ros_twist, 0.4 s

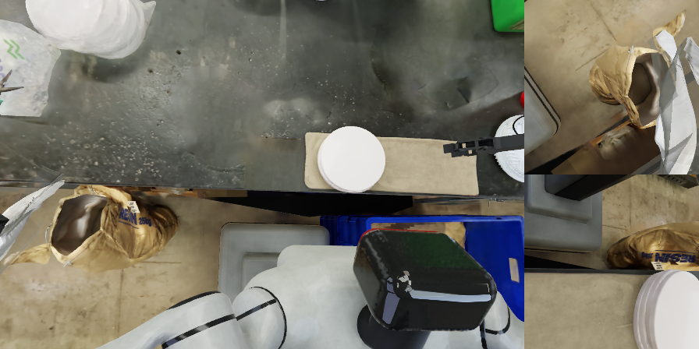R 287 -277 142, -2 65 -76, -3 76 65, 62. L 117 556 235, 6 1 -100, 55 83 4, 1. Camera 140 203 723, 13 -10 -99, 3 -99 10

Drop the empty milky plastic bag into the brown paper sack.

right_twist: {linear: {x: 0.000, y: 0.000, z: 0.000}, angular: {x: 0.00, y: 0.00, z: 0.00}}
right_gripper: {position: 0.062}
left_twist: {linear: {x: -0.101, y: 0.057, z: -0.041}, angular: {x: 0.10, y: 0.03, z: -0.18}}
left_gripper: {position: 0.000}
